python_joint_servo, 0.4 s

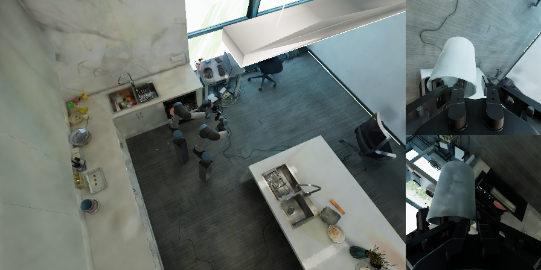R joints -183 -72 118 -162 -39 85, 581 45 564, 32 76 -56, -87 0 -50, 10. L joints -201 -72 107 -164 -111 -110, 647 51 596, 42 -55 -72, 86 0 50, 29. Camera -727 -806 2987, 35 29 -89, 64 -77 0
right.servo_j([-3.197, -1.261, 2.051, -2.821, -0.676, 1.488])
right.gripper.move(0.010)
left.servo_j([-3.503, -1.258, 1.868, -2.869, -1.946, -1.912])
left.gripper.move(0.029)

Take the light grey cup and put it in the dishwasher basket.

right.gripper.move(0.000)
left.servo_j([-3.505, -1.254, 1.866, -2.872, -1.944, -1.913])
left.gripper.move(0.000)
